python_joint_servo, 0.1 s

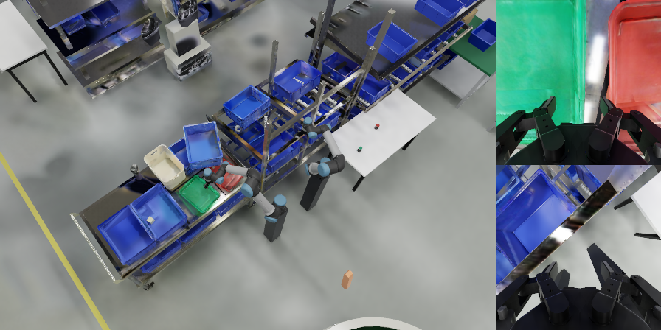R joints -203 -117 120 -94 -91 18, 331 -302 832, 2 -2 -100, -66 -75 0, 70. L joints -160 -54 85 -121 -90 12, 598 666 610, 1 0 -100, 15 -99 0, 70. Camera -705 1328 3835, 34 -30 -89, -65 -76 1
right.servo_j([-3.552, -2.046, 2.087, -1.642, -1.584, 0.315])
right.gripper.move(0.070)
left.servo_j([-2.784, -0.937, 1.480, -2.117, -1.573, 0.208])
left.gripper.move(0.070)

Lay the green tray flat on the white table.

right.gripper.move(0.038)
left.servo_j([-2.786, -0.917, 1.493, -2.145, -1.571, 0.206])
left.gripper.move(0.062)
